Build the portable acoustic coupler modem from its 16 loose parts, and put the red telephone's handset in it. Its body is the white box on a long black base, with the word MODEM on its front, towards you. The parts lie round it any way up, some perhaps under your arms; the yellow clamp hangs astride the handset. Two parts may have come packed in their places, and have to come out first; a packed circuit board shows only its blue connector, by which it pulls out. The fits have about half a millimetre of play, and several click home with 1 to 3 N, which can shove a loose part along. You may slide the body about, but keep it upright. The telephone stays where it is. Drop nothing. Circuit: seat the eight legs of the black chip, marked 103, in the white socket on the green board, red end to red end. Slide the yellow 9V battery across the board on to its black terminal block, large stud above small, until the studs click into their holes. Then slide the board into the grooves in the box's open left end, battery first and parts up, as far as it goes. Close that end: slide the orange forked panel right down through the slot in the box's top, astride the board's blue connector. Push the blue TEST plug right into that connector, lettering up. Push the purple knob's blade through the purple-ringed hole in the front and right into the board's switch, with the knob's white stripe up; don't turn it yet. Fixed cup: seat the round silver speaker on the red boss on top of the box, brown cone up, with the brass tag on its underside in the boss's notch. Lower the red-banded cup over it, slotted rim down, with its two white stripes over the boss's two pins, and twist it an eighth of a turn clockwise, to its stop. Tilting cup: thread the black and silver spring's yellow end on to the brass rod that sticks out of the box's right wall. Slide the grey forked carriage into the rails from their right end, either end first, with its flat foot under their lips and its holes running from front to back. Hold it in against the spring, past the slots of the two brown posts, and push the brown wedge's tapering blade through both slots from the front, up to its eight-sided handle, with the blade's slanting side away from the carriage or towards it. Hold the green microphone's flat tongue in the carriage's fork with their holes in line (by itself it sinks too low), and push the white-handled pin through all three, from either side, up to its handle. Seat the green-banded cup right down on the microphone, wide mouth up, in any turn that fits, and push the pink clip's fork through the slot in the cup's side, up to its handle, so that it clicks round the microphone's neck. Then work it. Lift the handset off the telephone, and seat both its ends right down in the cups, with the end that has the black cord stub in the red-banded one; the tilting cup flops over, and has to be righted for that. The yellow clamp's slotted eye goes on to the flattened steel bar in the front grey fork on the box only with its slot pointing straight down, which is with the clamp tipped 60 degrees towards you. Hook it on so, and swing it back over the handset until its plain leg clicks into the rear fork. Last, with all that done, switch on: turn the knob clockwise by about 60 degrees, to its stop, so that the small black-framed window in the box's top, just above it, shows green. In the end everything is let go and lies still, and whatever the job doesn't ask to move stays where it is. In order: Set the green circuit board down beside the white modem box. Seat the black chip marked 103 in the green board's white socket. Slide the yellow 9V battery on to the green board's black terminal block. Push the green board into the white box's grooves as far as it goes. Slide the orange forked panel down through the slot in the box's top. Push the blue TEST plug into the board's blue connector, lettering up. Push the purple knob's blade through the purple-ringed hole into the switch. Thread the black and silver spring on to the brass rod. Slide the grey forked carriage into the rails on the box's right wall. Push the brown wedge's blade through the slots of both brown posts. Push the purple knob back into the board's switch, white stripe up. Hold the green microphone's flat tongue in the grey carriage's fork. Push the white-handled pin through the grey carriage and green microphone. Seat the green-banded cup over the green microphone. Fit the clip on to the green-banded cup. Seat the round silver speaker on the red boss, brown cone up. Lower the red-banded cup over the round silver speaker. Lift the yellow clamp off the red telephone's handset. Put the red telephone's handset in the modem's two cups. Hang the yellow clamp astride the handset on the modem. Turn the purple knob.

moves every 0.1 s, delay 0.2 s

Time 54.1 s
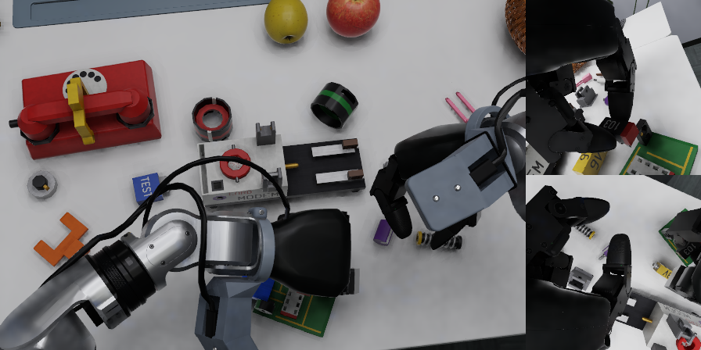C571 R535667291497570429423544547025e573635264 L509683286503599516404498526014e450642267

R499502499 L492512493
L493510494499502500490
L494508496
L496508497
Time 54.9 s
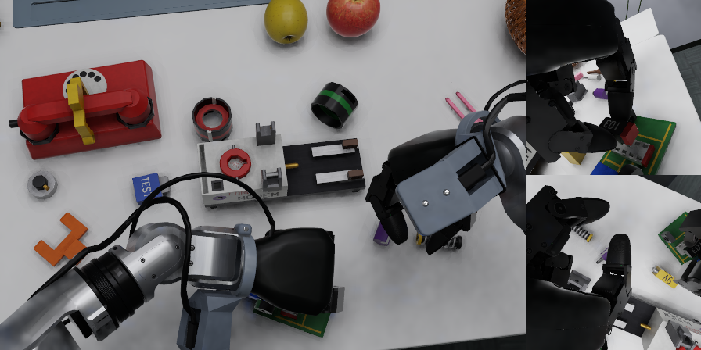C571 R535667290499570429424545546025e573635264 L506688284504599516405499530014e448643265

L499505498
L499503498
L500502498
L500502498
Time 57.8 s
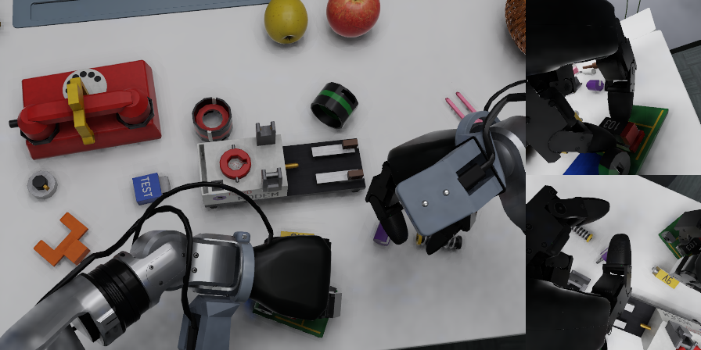C571 R535667290499570429424545546025e572635264 L506693283506599516405501531014e450644264

L495506498499500503490
L496506498499500503490
L496506498499500503490
L495506498499500504490
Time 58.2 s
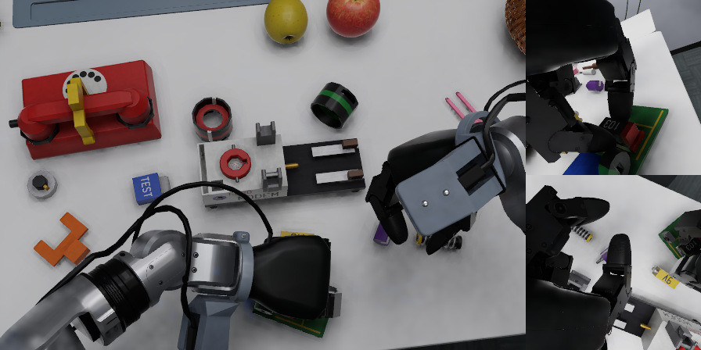C571 R535667290499570429424545546025e572635264 L506693283506599515405501531014e450644264

L495506498500500504490
L495506498500500504490
L496505498500500503490
L496505498499500503490
L496505498499500503490
L496505498499500503490
L496506498500500504490
L496506498500500504490
L495505498500500503490
L495505498499500503490
L496505498499500503490
L498503499500500501517
L500500500500501499517
L500500500500501499514
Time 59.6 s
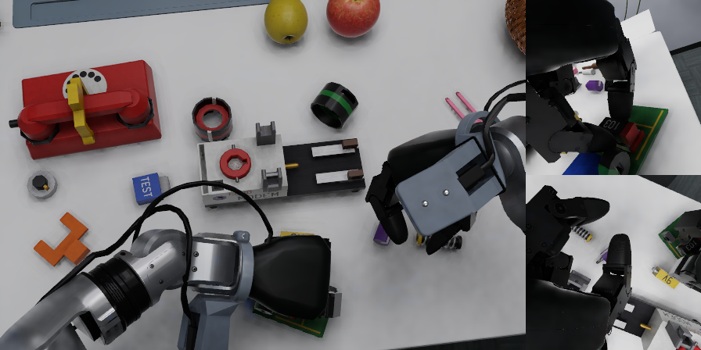C571 R535667290499570429424545546025e572635264 L506693283506599515405501531014e450644264

L501499500500500499509
L499491500501500500507
L499484500501500500506
L499478499499497499506
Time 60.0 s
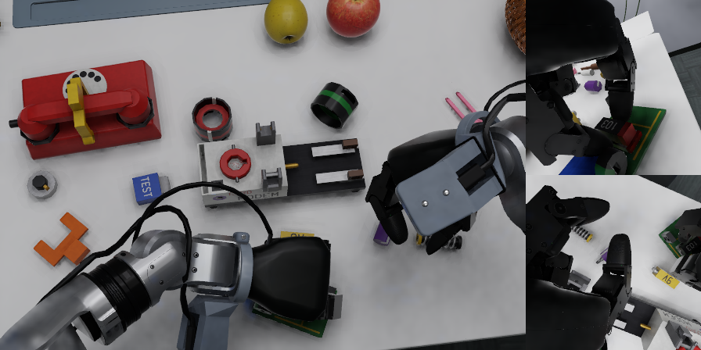C571 R535667290499570429424545546025e572635264 L505693283506599516405501532020e449644264

L501478498497494498506
L500481501494487496505
L500483504492483494505
L498483508491480494505
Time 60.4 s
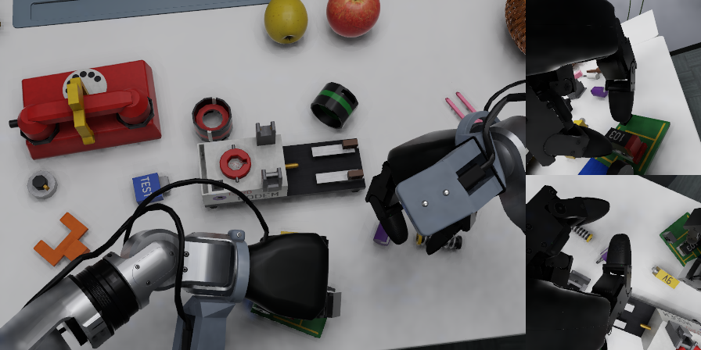C571 R535667290499570429424545546025e572635264 L505687282507599512403504523021e446643261

L496481512491479494505
L494480515491478494505
L492480517492478494505
L489481517492479494500
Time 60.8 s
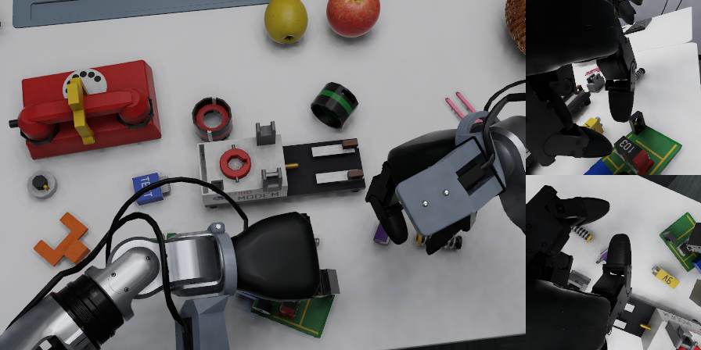C571 R535667290499570429424545546025e572635264 L504682285510599504401510500022e444644258

L487482517492479494500
L485486515491479493500
L485489512491479493500
L484494508492479494500
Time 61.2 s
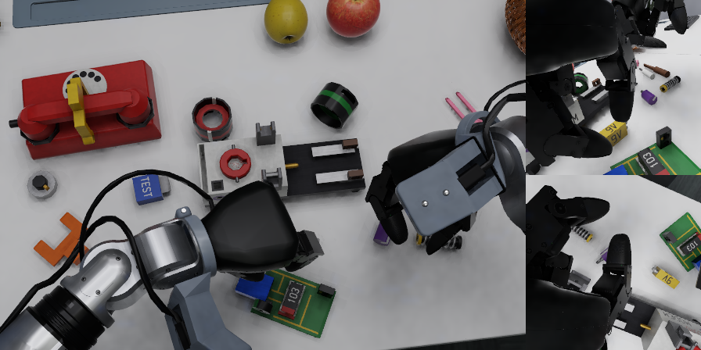C571 R535667290499570429424545546025e572635264 L500678289516599497405515474022e441644254

L485497505492478495500
L486502501492478495500
L487505499492479495500
L488508496493479495500
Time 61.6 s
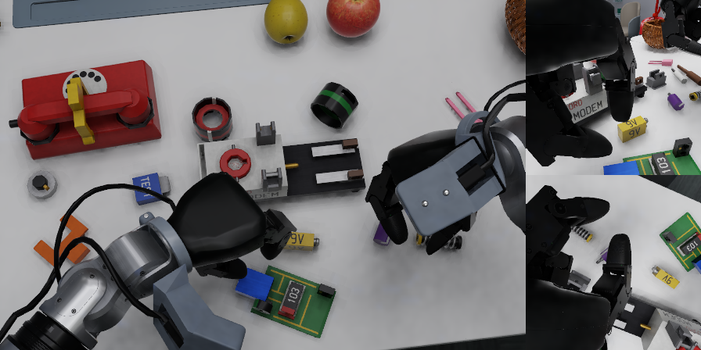C571 R535667290499570429424545546025e572635264 L495678290525596490416516448022e440644247

L491509496494480495500
L495505498497486496500
L497504500497488497500
L498505499497489498500
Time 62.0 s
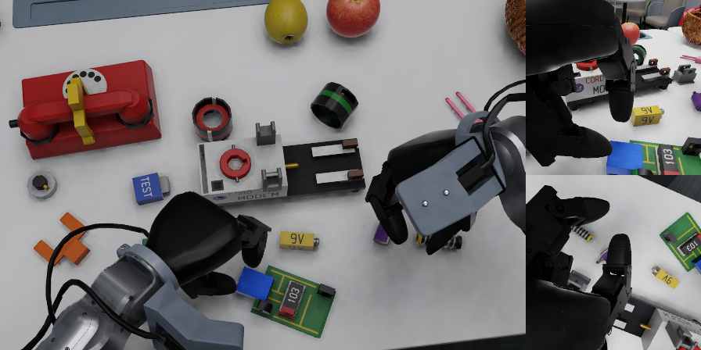C571 R535667290499570429424545546025e572635264 L492682288533594488431515429022e440646239

L499507497496488497500
L499504498498492499500
L500504499498493499500
L501504500498492499500
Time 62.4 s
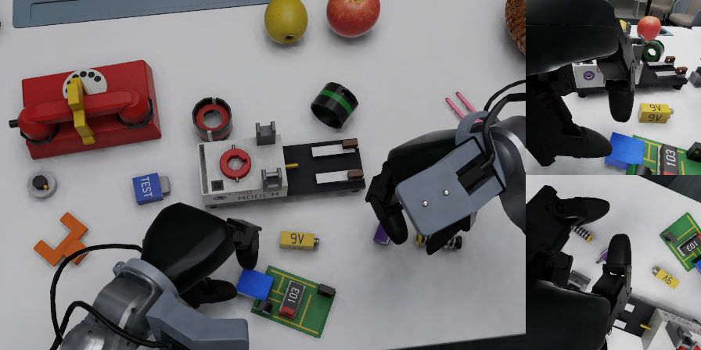C571 R535667290499570429424545546025e572635264 L491684287538592487442513420022e442648235

L501506499496490498500
L500507499496490498500
L500504499498494499500
hold
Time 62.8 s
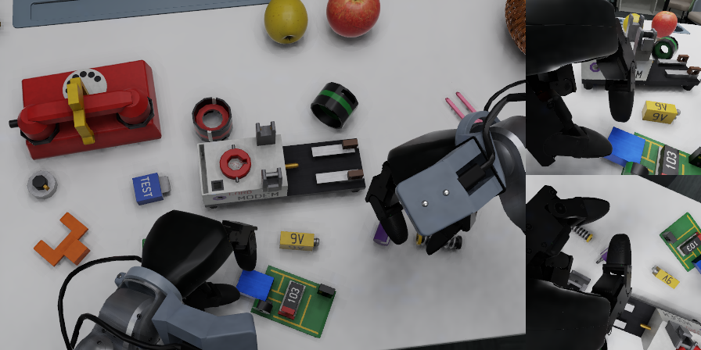C571 R535667290499570429424545546025e572635264 L492686287542590488451510413022e444649233

hold
hold
hold
hold
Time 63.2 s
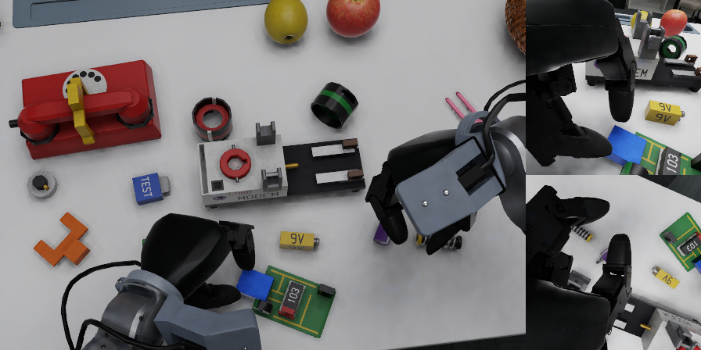C571 R535667290499570429424545546025e572635264 L492686288542590488454510412022e445650233

hold
hold
hold
hold
